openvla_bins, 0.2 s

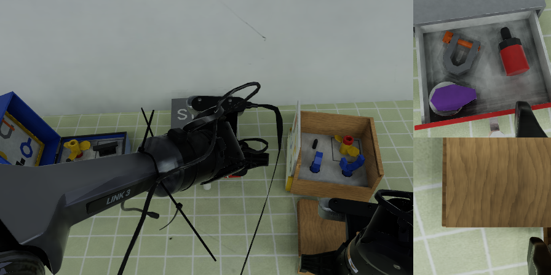R 208 221 529, 8 55 83, 98 12 -17, 14. L 31 37 613, 10 11 99, 99 6 -10, 30. Camera 581, -4 -67 -74

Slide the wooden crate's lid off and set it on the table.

128 128 128 128 128 128 75 128 128 128 128 128 128 75
